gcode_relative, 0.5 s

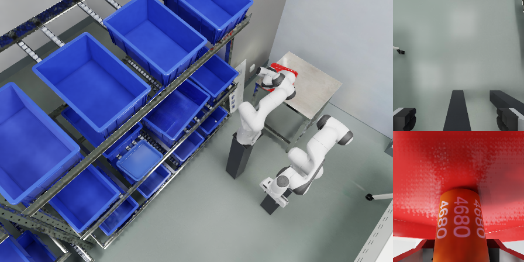R -666 -449 55, -70 44 -56, -52 -85 0, 43. L 337 247 314, 2 0 -100, 0 -100 0, 78. Camera 1040 332 2126, -32 -37 -87, -75 66 -1

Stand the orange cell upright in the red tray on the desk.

T1 G91 G1 X0.6 Y-0.5 Z1.2 A0.0 B0.0 C0.0 S78.0
